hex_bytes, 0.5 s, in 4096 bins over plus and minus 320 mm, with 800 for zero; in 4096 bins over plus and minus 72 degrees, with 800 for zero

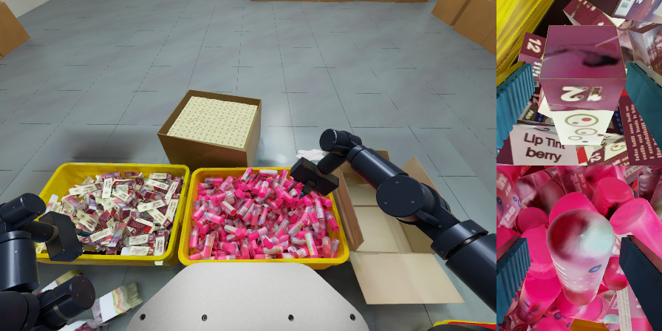R 193 758 450, -40 92 -2, -86 -37 34, 49. L -590 808 271, 12 97 19, -63 -8 77, 52. Base. Camera 999, 0 79 61, 100 0 0

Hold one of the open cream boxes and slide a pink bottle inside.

7F38058048008038007AB8077FE811800800800738800800800
